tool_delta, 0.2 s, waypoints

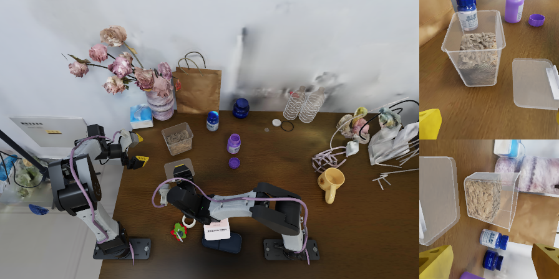R -86 857 396, -28 34 90, -16 -94 31, 64. L -252 853 502, 83 43 35, 39 0 -92, 94. Camera 977, 2 84 54, 100 -3 0

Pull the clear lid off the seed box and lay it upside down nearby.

R498521488497500505501 L520498492502509503501
